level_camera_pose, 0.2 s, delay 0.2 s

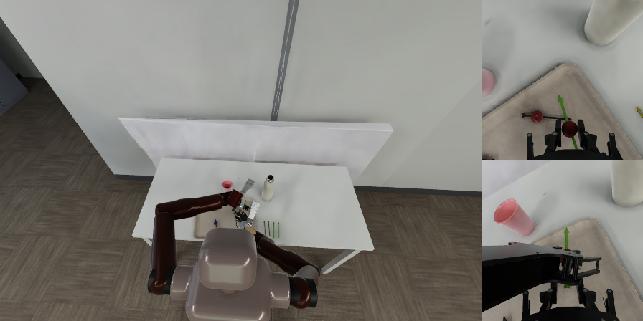R 19 1166 544, -8 62 78, 90 37 -21, 28. L 30 1157 587, 21 93 31, 84 -1 -54, 23. Camera 1232, 1 77 63, 100 -1 0
R505791386492562578590537479028 L507789397521593531584499446023

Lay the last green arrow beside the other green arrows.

R505792386492562578590537479000 L507789397521593531584499445009
